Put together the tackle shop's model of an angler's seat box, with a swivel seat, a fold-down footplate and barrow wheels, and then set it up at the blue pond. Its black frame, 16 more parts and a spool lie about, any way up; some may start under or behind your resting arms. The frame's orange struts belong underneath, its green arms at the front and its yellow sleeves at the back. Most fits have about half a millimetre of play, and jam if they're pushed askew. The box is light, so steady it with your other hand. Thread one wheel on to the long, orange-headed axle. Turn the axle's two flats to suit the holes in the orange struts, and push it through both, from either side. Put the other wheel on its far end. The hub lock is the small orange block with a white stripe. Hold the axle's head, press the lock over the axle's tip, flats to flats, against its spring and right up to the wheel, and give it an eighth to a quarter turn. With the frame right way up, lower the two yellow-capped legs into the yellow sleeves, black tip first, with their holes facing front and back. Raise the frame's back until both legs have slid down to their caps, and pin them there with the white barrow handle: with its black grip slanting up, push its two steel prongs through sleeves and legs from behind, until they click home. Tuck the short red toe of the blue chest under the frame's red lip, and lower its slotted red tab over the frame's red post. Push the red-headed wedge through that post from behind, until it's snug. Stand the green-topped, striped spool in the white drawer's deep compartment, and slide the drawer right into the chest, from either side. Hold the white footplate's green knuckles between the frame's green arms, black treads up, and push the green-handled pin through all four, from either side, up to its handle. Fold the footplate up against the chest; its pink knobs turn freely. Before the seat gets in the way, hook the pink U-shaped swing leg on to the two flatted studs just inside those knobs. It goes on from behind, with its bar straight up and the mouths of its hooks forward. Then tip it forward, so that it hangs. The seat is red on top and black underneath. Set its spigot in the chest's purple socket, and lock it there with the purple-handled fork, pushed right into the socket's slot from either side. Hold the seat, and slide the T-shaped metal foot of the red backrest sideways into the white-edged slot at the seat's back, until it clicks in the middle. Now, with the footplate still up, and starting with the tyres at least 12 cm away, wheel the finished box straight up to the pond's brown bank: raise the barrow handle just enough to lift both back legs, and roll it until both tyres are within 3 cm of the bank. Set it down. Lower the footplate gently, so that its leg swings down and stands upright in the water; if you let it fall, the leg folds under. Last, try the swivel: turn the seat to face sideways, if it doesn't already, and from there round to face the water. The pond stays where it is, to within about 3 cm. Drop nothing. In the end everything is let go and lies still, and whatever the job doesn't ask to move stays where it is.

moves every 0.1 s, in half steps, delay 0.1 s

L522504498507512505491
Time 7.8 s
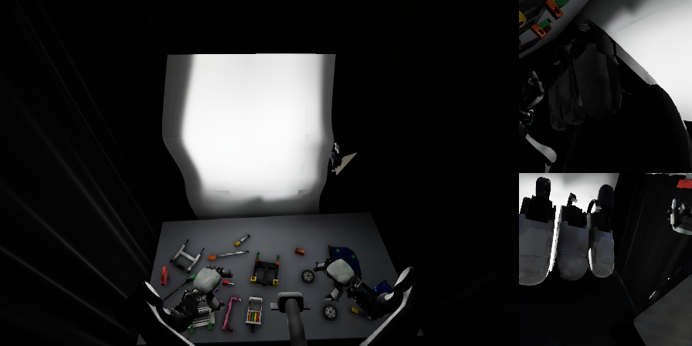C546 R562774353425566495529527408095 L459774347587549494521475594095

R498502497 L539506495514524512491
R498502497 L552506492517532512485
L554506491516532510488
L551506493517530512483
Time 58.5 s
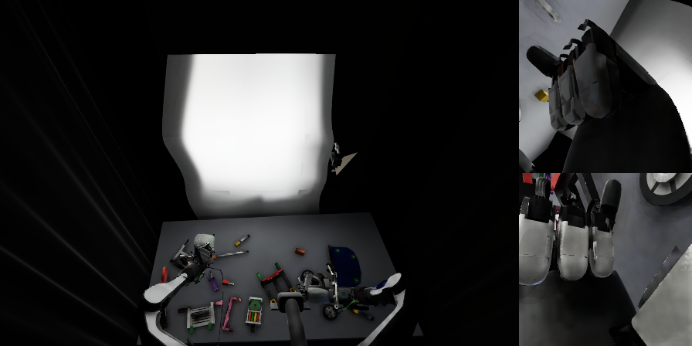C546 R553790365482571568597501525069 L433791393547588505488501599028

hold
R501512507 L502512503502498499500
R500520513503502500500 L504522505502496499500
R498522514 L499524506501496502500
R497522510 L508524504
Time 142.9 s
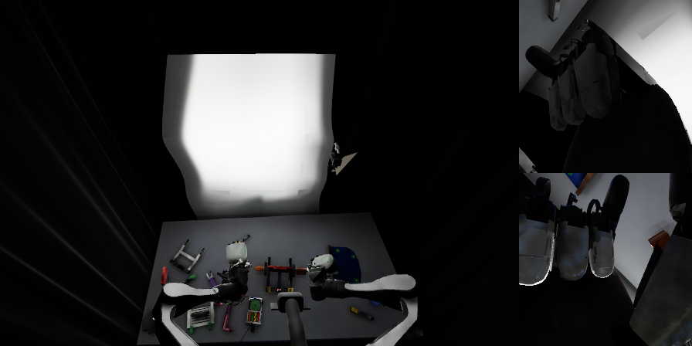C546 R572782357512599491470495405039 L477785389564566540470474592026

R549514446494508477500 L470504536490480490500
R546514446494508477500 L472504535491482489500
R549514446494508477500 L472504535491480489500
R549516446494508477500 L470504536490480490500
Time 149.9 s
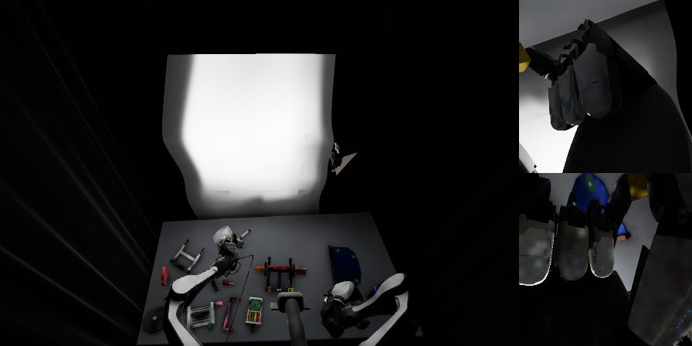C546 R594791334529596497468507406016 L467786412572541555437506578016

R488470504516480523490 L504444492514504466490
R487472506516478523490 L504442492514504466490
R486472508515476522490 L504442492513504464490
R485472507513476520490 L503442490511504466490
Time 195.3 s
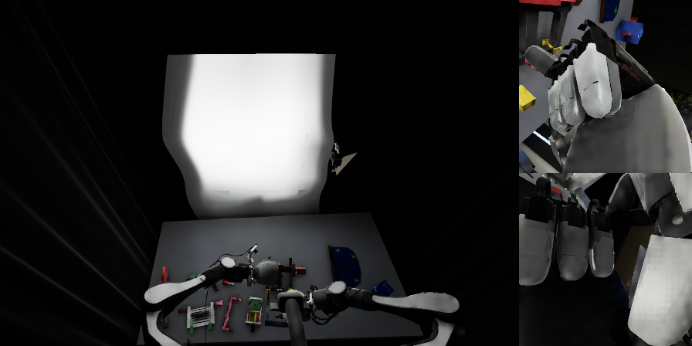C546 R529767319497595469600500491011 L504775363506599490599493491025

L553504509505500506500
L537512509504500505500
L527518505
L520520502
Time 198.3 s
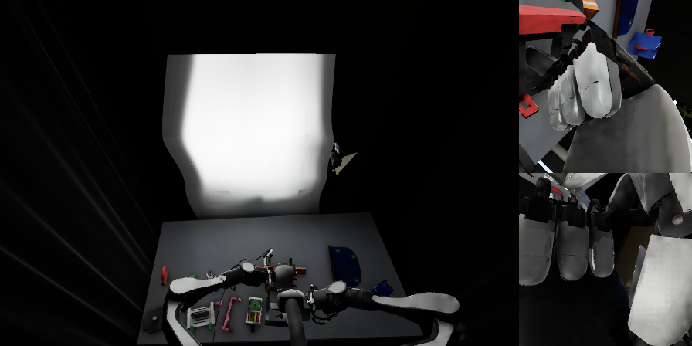C546 R529767319497595469600500491011 L518790366500600492600500494017

L500500500500500500488
L500500500500500500488
L500500500500500500488
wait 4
L501494502488500501490
L501488504477500500490
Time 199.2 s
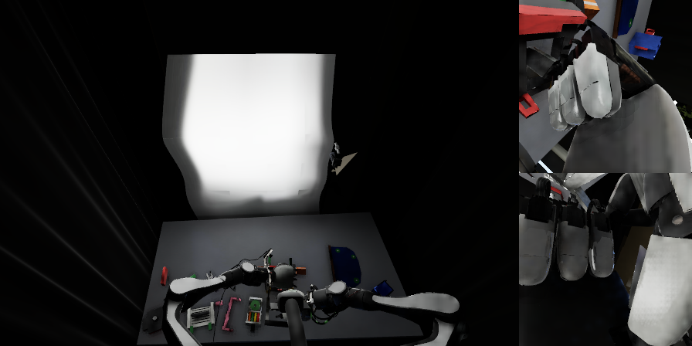C546 R529767319497595469600500491011 L518789365499600491600500494015

L502488509476502501490
L502490509476502501490
L500490510474502503490
L500490510474502503490
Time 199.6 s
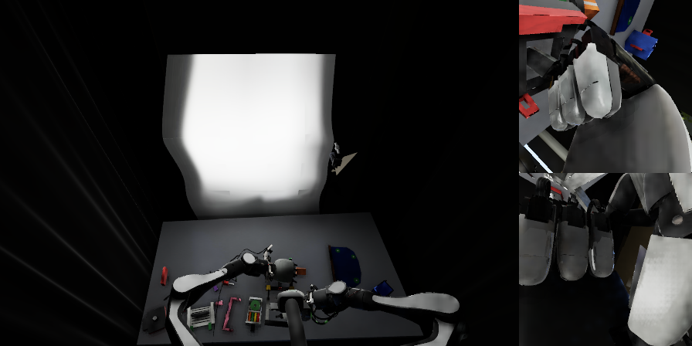C546 R529767319497595469600500491011 L518788366498596472600500494015

L500490510474502503490
L503490510473500501490
L503490510473500501490
L503490510473502501490
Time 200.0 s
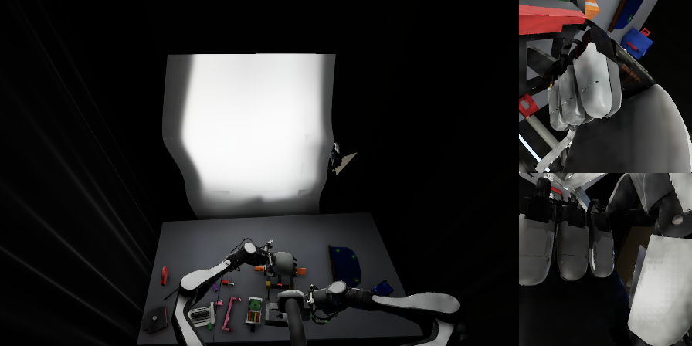C546 R529767319497595469600500491011 L518786367497589454600500494015

L503494508486502501490
L505498503
L503498498
hold
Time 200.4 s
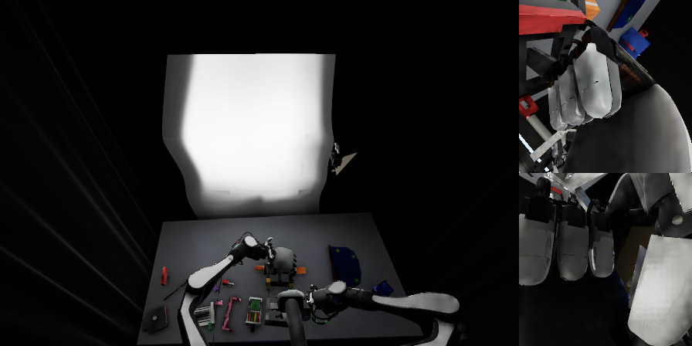C546 R529767319497595469600500491011 L518785369496585447600500494015

hold
R502526509502498499493
R502548519
R503546510
R502542509499498498493
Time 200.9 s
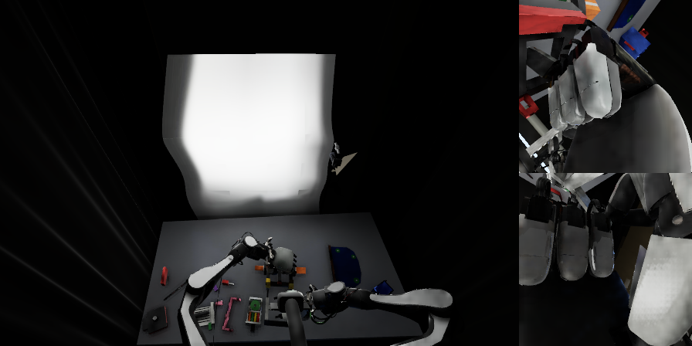C546 R528771321497596471600501493011 L518785369496585447600501494015

R499538506
R500536503
R500530503499498498493
R498522501
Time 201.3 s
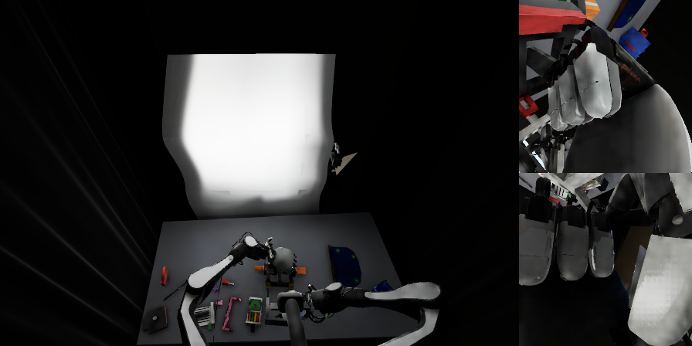C546 R529778323498596471600500493011 L518785369496585447600501494015

R498514504
R499510508
R500508513
R501508514
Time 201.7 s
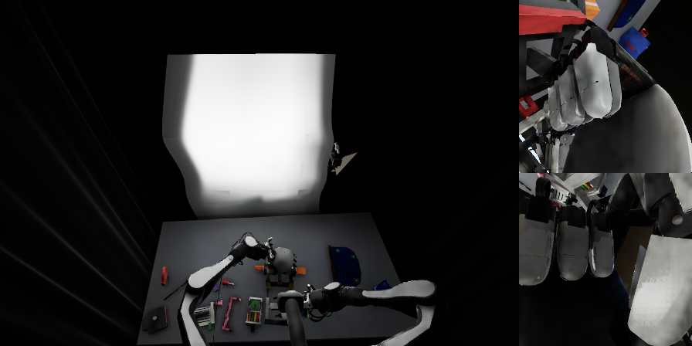C546 R528780324498596471600500494011 L518785369496585447600501494015

R500508513
R499504508
R498502504
hold
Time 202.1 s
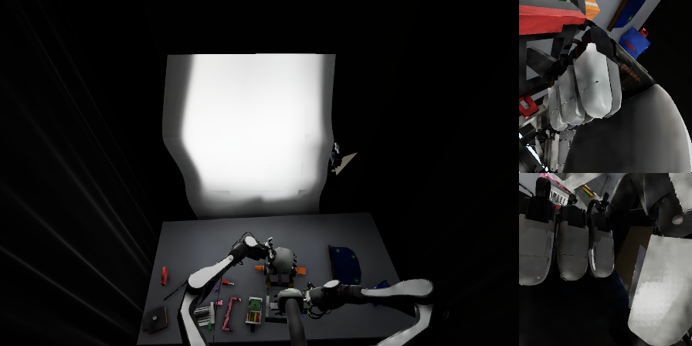C546 R529781326499596471600499494011 L518785369496585447600501494015

hold
hold
R500500503
R501500507498498501493
R500500513
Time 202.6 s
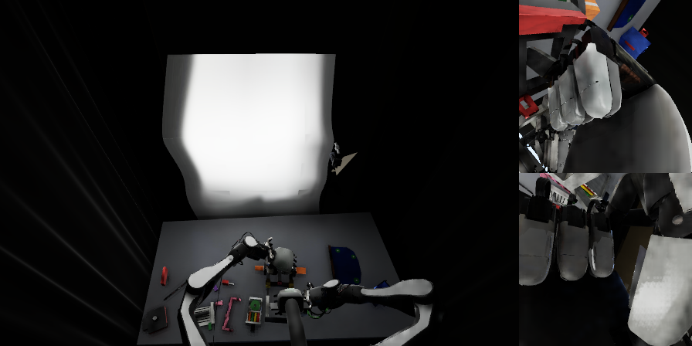C546 R529781326499596471600500494011 L518785369496585447600501494015

R500502516
R500502516
R500500513
R500500516
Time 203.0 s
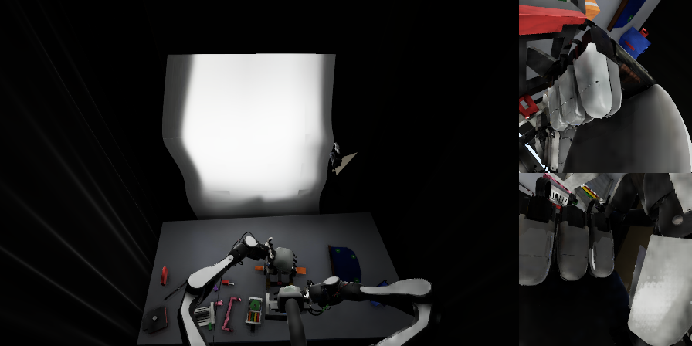C546 R529782329499595470600500495011 L518785369496585447600501494015

R500500516
R500502513
R501502507
hold
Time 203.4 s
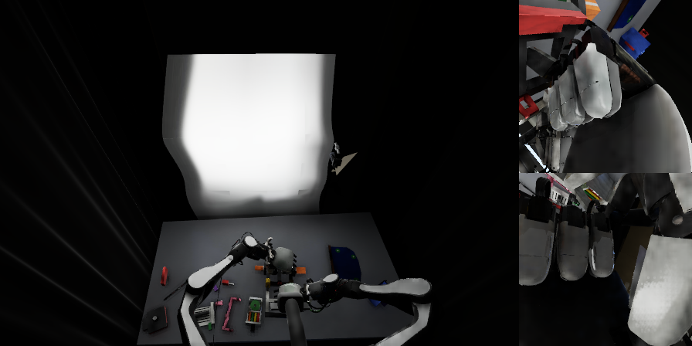C546 R529782331498595470600500495011 L518785369496585447600501494015

hold
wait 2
R501502512
R501502524
R502502532
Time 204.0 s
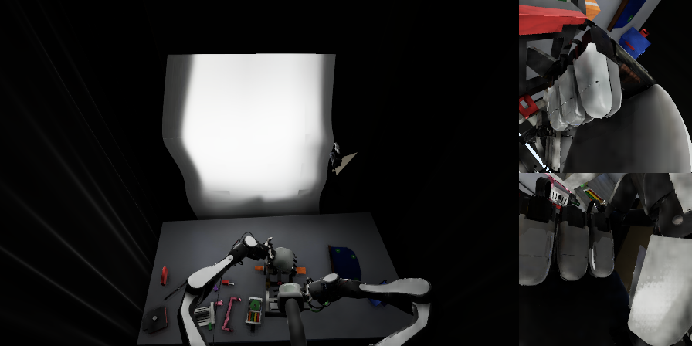C546 R529782332498595470600500495011 L518785369496585447600501494015

R502500532
R501500524
R501500520
R499500518
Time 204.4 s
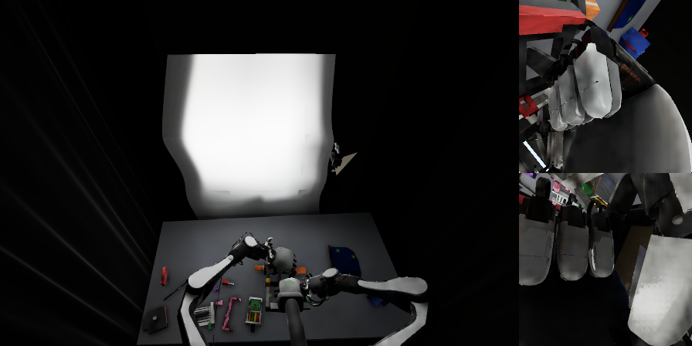C546 R529782336499595470600500495011 L518785369496585447600501494015

R500500516
R500500510
R501500507
R500500500
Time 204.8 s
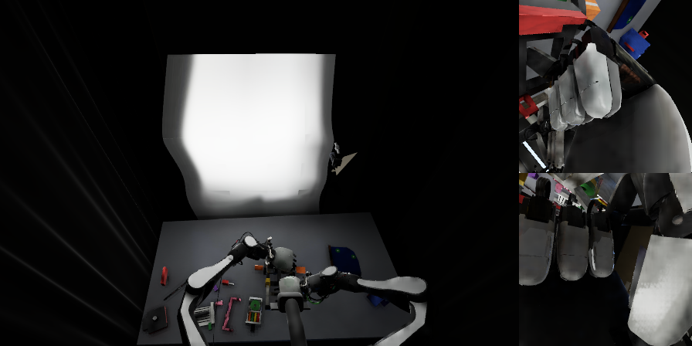C546 R529782337498595469600500495011 L518785369496585447600501494015

R499500496
R498500491
R501500494
hold
hold
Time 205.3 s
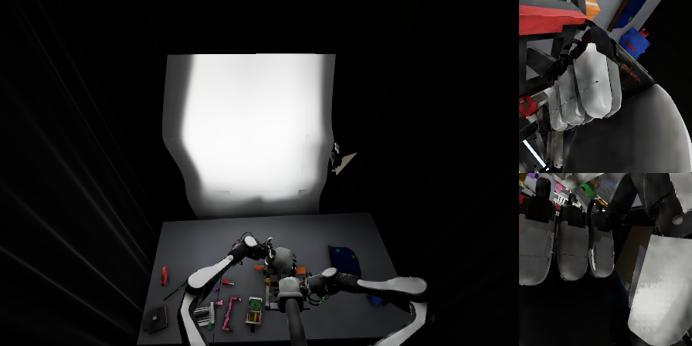C546 R529782337498595470600500495011 L518785369496585447600501494015

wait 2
R501500502499502498518 L501500502500500500517
R501500502499502498518 L501500502500500500517
R501500502500500500514 L501502502500500500514
R500500500500500500509 L498504504501500502508
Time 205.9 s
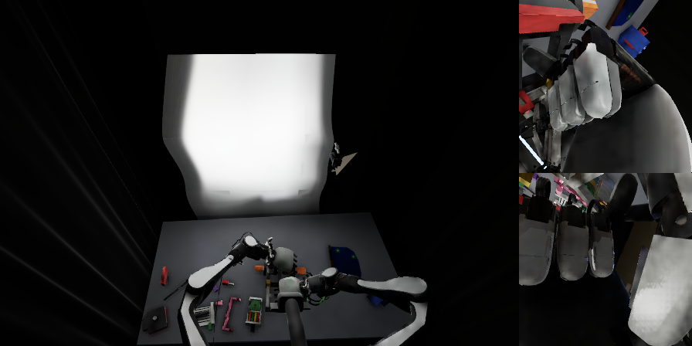C546 R529782337499595470600500494015 L519784368497584446600500493019

R499500498498500501507 L494506502501500502506
R499500498498500501505 L494506502501500502506
R499500498500500500505 L496504501501498502505
L497502502500500500505
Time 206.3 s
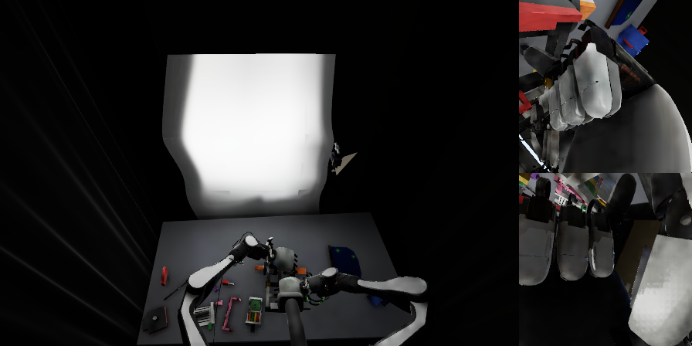C546 R529782337498595470600500494018 L519784368497584446600499493022

L497502502500500500505
L499502498500500500505
L500502500500500500505
hold
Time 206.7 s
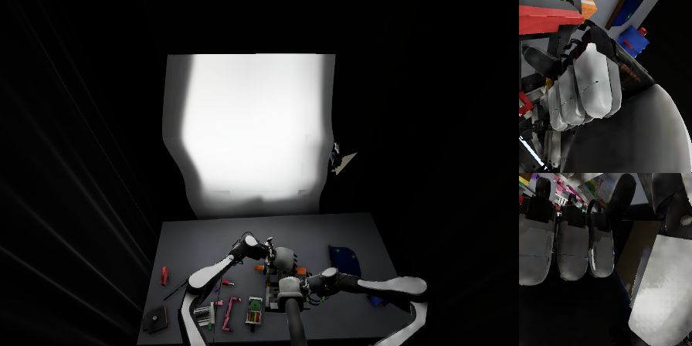C546 R529782337498595470600500494019 L519785369497584446600500494022

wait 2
L490470500500500497500
L480442501501498494500
L477434500502498493500
L471448505505492481500
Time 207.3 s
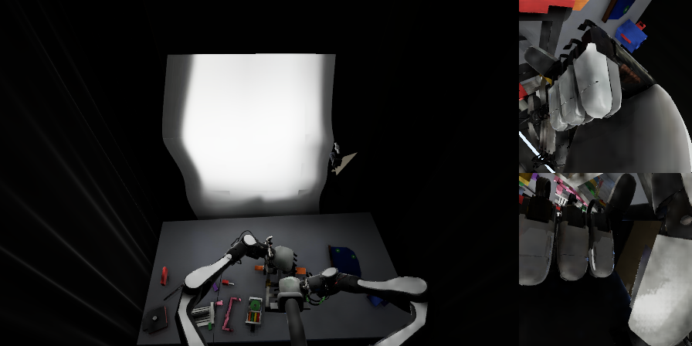C546 R529782337498595470600500494019 L518779368498584446600497493022

L468464502506488469500
R507472502502502499500 L459482497502482470500
R512442503503506498500 L455490498499480476500
R513426507504508499500 L460492498498482478500
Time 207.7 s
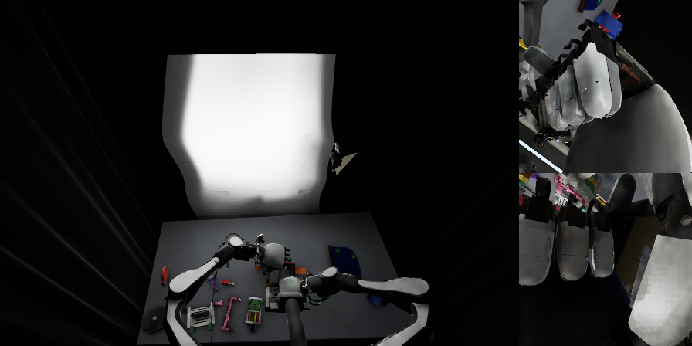C546 R530779336499595470600499493019 L513773368517585451598480499022

R540448512510514497500 L465496497498480481500
R565472515513518494500 L463502496499478483500
R581486510509522493500 L462506494500478484500
R586492509509524493514 L461506495497476487500
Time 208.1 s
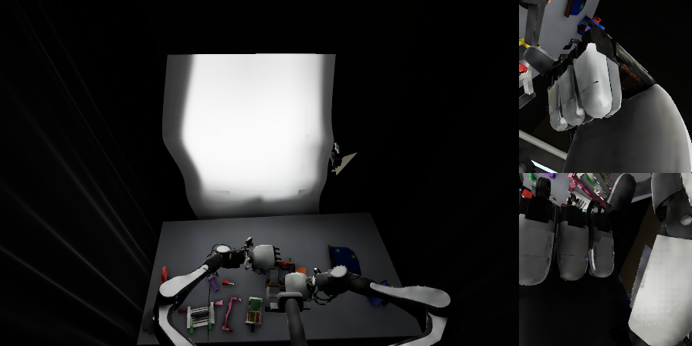C546 R535771338498597475599498487019 L507772368533583455594468509022

R587496507509524493514 L462504497497474487500
R588498505507522489511 L463504496499474488500
R588496505507522489518 L462504494498472491500
R586496506508522491516 L462504494498470491500
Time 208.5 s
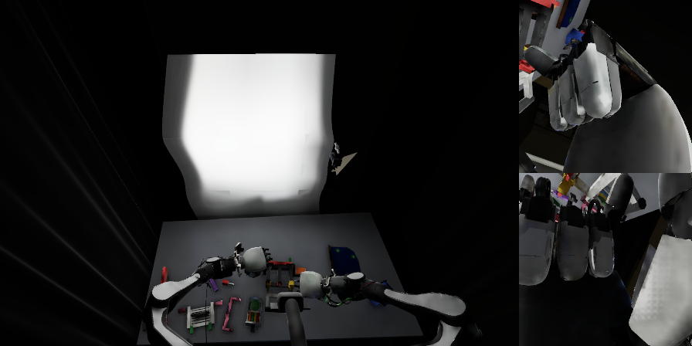C546 R551770340499599484596496472028 L499774367548580463588459525022

R575496502507520492513 L468504495497474492500
R574498500507520492519 L465506494496472495500
R577498500507520492517 L463504496498468497500
R564498498502516493513 L469504494495474497500
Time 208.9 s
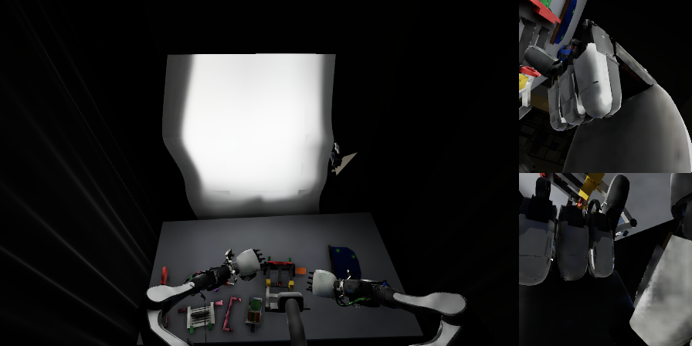C546 R565769342501600491591495459042 L493776367557578474580456541022

R565498502505516493519 L472504494496476498500
R571494510509518493516 L472504497498474501500
R575498504507518492513 L472504494496474501500
R578496505507518492508 L472504494496474501500
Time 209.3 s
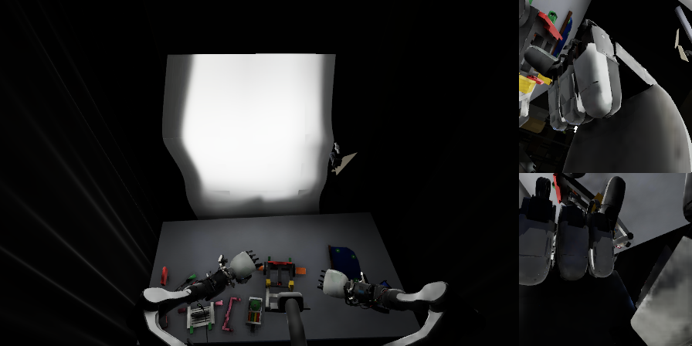C546 R576769342504600495586494449055 L487777367560578484571456555022

R579496506509520493506 L471504495494474502500
R581498505509520493505 L472504494494474502500
R579498504507518492505 L472504494495474504500
R581498505508518491500 L472506494494474505500
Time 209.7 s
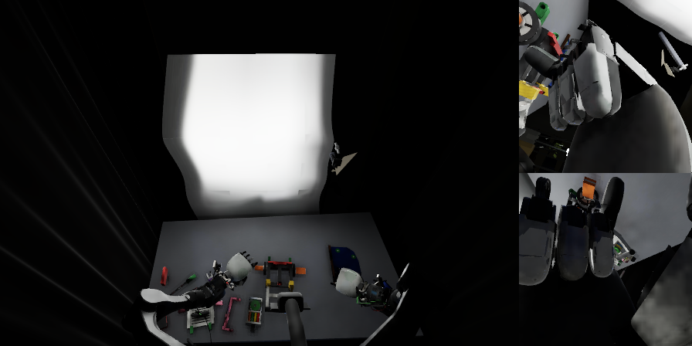C546 R591768344508600501577494437059 L481778366560580493562459567022

R576500506509518493500 L472504494494474505500
R575500504508518494500 L473504495494474505500
R577502503508518494500 L473504495492474506500
R577500503509518493500 L476504496492474506500
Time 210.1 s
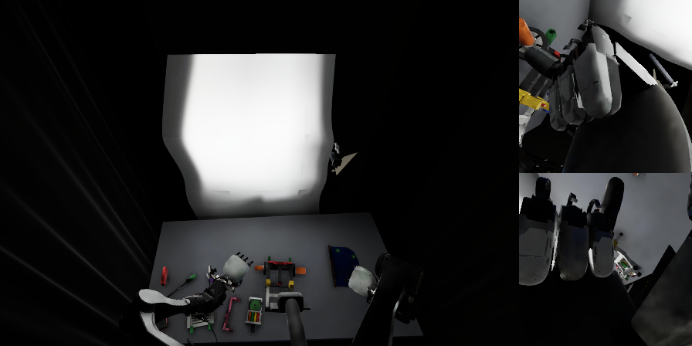C546 R605767346513599506568496427059 L476779366556583502551464578022

R577502503509518493500 L475504494492476506500
R577502503508518494500 L475504494492476506500
R575502504508518494500 L473504495491476507500
R569520507508516494500 L468506495487472510500
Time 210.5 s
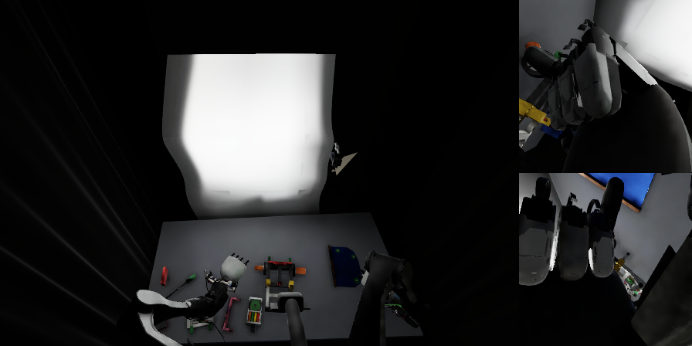C546 R620766347519598511558498418059 L470781365550587507540471587022

R562540507506514495500 L463506496487468513500
R538536503503508500500 L479504496489478506500
R516520498 L482506494488480504500
R502506499 L472508494484476512500
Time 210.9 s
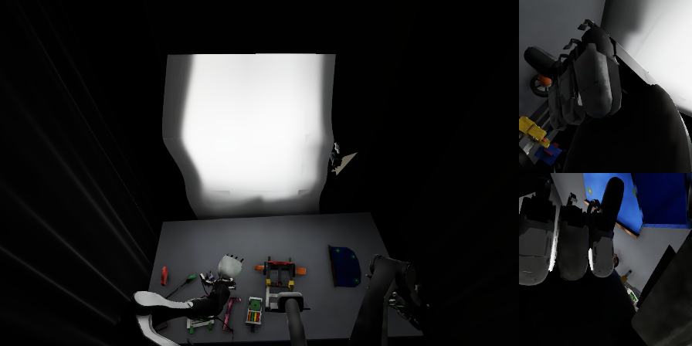C546 R630771348523597513551499414059 L464782364542590508527479594022

L464512493480472513500
L468510495480474511500
L476508496485480507500
L490514497491488502500
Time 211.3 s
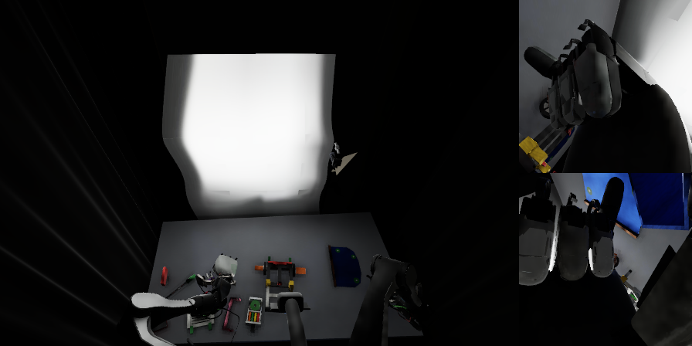C546 R630771348522597513551500414059 L456783363529596503512493599022

L494518499494494502500
L496518501495496504500
L494516499496496501500
L496516498496496501500
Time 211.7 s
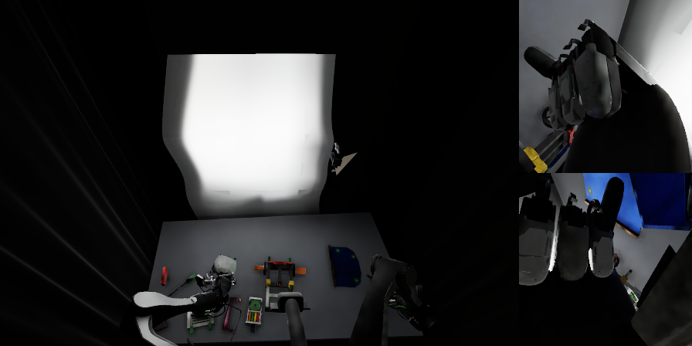C546 R630771348522597513551500414059 L454786363527596501508497600022

L494516499497496502500
L497516500497496502500
L497510500
L498504501
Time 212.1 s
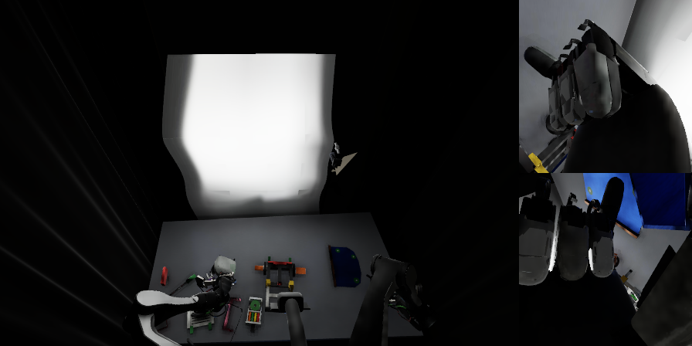C546 R630771348522597513551500414059 L453789363526597499506499600022

L498502501
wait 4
R501512502 L503512500500504500500
R502522503 L504520499500508500500
R503526500 L504524499498510501500
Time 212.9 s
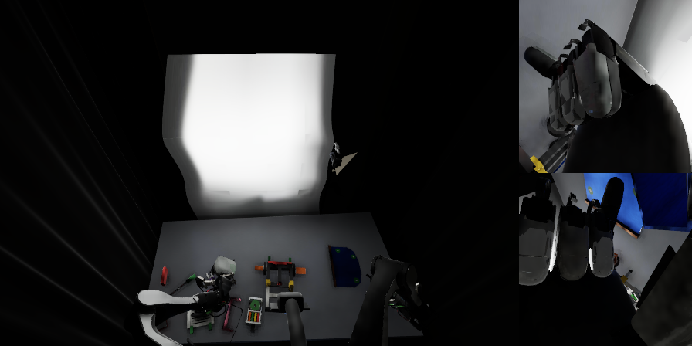C546 R630771349522597513551500414059 L453790363526597499506499600022

R502524499 L504520499498508501500
R502520499499500498500 L504516499500506500500
R503516500 L503516500
R501518502 L503516500
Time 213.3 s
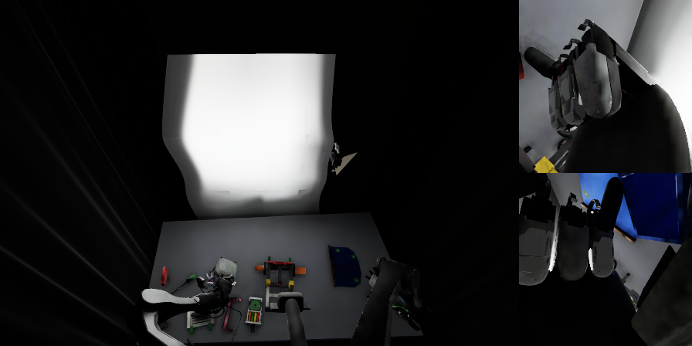C546 R630776349522597513551500414059 L454794363525597498511500599022

R501518502 L504516499
R502514499 L504512499
R502508499 L504506499
R502504499
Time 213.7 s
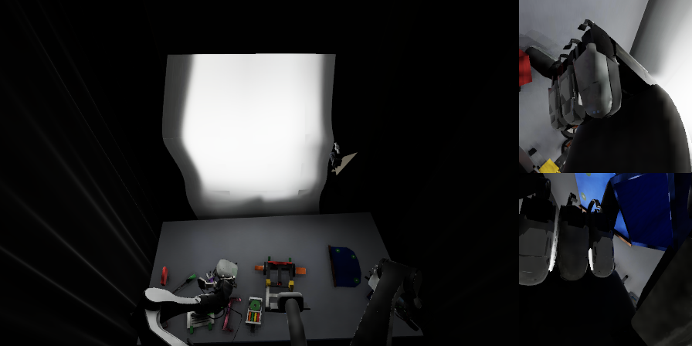C546 R630778349522597513551500414059 L454797363525597497511500599022

hold
hold
R500502500500498500460 L498500501500500500475
R500502500500500500460 L500500500500500500475
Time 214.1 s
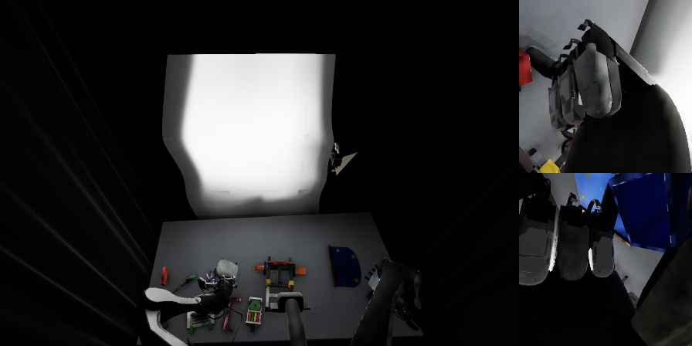C546 R631778349522597513551500414059 L454797363525597497511500599022

R500500500500500500460 L500500500500500500485
R500500500500500500460 L500500500500500500491
R499500498500500500460 L500500500500500500491
R499500498500500500460 L500500500500500500491
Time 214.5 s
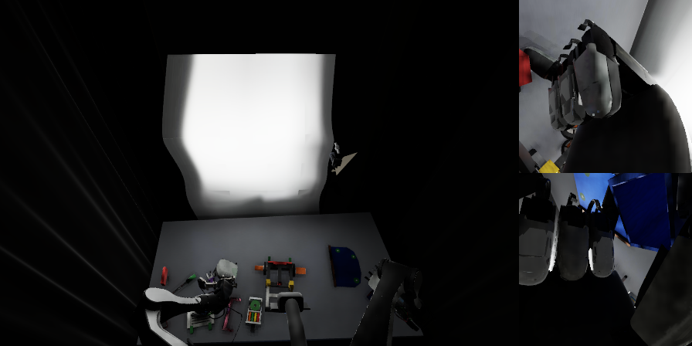C546 R631779349522597513552499414048 L454797363525597497511500599013

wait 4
R499478498500506500490 L500472503500492500491
R499456496500514500490 L499446506500482500491
R500458500500526500490 L504450512500470497491
R499472506502532499490 L502470516502462496491
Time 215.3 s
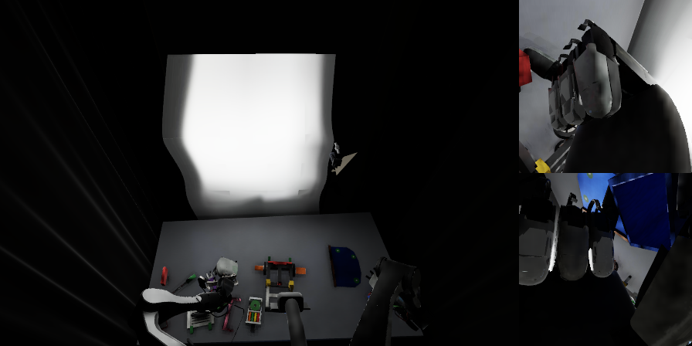C546 R631775348523597511546499411048 L455792364525597498504501600013

R495484504503538500490 L505490516500460497491
R490490500501538502490 L509498518499462498491
R492490499500538503490 L512500521499464498491
R491490502500538503490 L507500522500462500491
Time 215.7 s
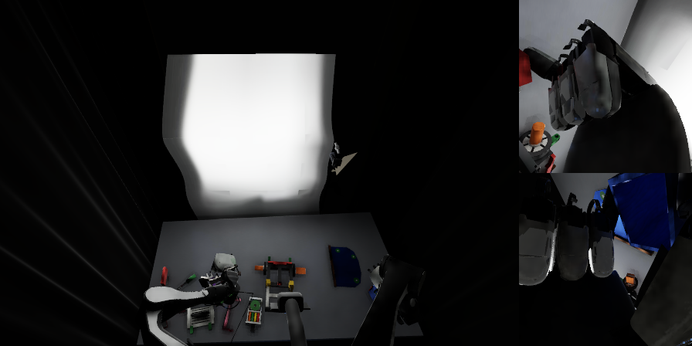C546 R632773348526596505522499402048 L454789367525597505478500598013

R493488501501540502490 L506502521500462500491
R490490500502540503490 L509502521500462500491
R487492500504538505490 L510504523500462500491
R487496500502538506490 L510504523500462500491
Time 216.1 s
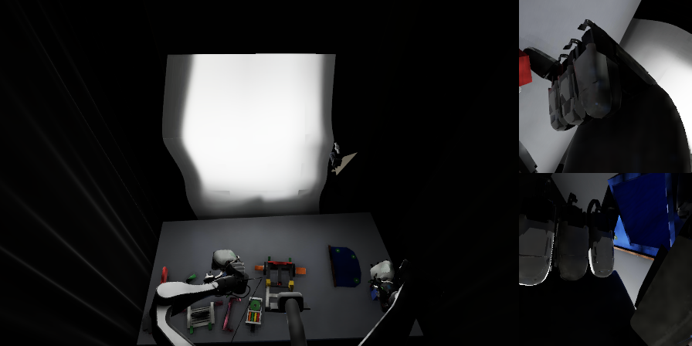C546 R632771347528596497495499400048 L455789371523597512453500588013

R491496502504540505490 L510502523499462498491
R491496505504540505490 L510502523499462498491
R489498506505538506490 L509502524500462500491
R488502504505538506490 L509502524500462500491
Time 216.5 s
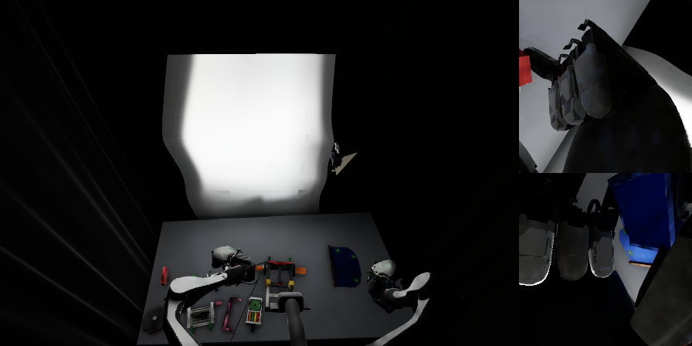C546 R632771345527596489468498405048 L455789375519597517432500574013

R492502503505540503490 L510502523500462500491
R494500505507540502490 L510502523500462500491
R495500507506540501490 L510502523497462500491
R495502504504540502490 L510504523499462498491
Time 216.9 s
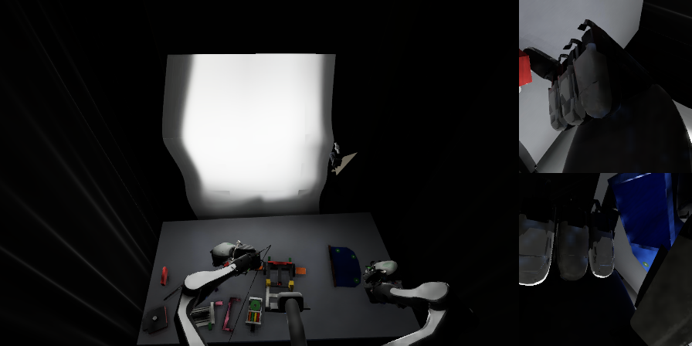C546 R630771344522596484447498415048 L456789379514597521417500556013

R498502504504540502490 L510504523500460500491
R500502503503540500490 L511506520500462500491
R500502503504540499490 L512520516500472500491
R500502503504540499490 L511532514499484498491
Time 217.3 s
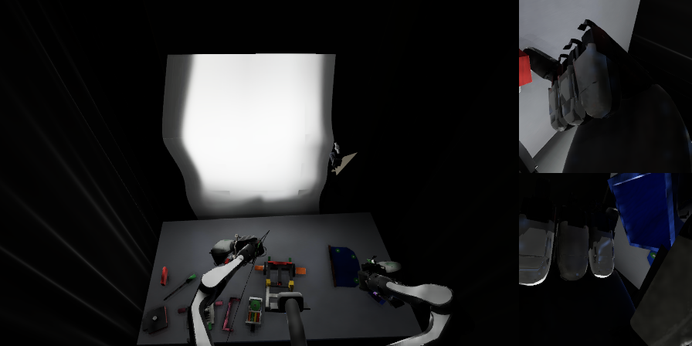C546 R630772343516596479426498433048 L456790384508597524405500532013

R498504501502540499490 L512534509499494498491
R500504500502540499490 L508530501
R501504502502540499490 L507516499
R501504502502540499490 L503506500
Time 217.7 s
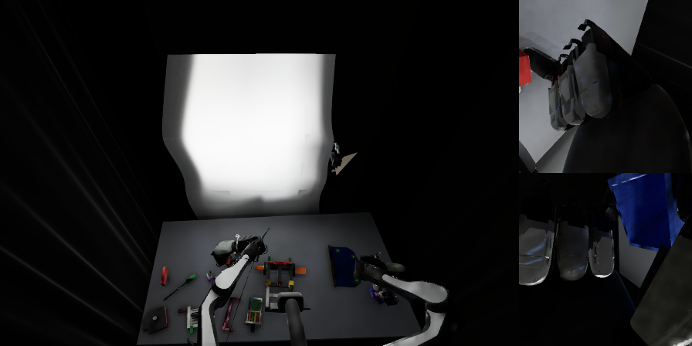C546 R629772342509597476409498458048 L457796385507597524403501525013

R503510500502528499490
R502516499500518497490
R502518496500512497490
R502512496500508497490
